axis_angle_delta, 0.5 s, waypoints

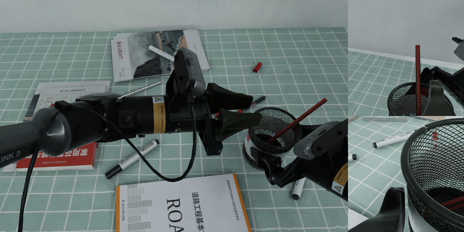R 303 -149 121, 77 51 -40, 55 -84 -1, 89. L 288 -76 232, 11 -99 -11, -99 -12 8, 33. Camera 20 35 563, 62 1 -79, -1 -100 -2

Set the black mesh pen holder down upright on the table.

right position: 0.5 -0.9 -4.7; rotation: 0.01 0.02 -1.00 2.8; gripper: 4.9
left position: -0.3 1.5 2.0; rotation: 0.71 0.04 -0.70 0.5; gripper: 3.4
